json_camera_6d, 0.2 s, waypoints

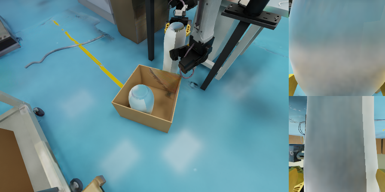R 206 -268 683, -27 -49 83, -93 36 -9, 94. L 191 -366 706, -17 98 -13, -98 -15 15, 94. Camera 870, -7 -50 -87
{"right": {"position": [0.206, -0.268, 0.683], "rotation": [0.255, 0.792, 0.555, -0.928, 0.362, -0.091], "gripper": 0.094}, "left": {"position": [0.191, -0.366, 0.706], "rotation": [-0.124, -0.152, -0.981, -0.977, -0.154, 0.148], "gripper": 0.094}}

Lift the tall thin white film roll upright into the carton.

{"right": {"position": [0.202, -0.268, 0.682], "rotation": [0.234, 0.788, 0.570, -0.929, 0.354, -0.109], "gripper": 0.094}, "left": {"position": [0.189, -0.361, 0.732], "rotation": [-0.104, -0.084, -0.991, -0.984, -0.134, 0.115], "gripper": 0.094}}
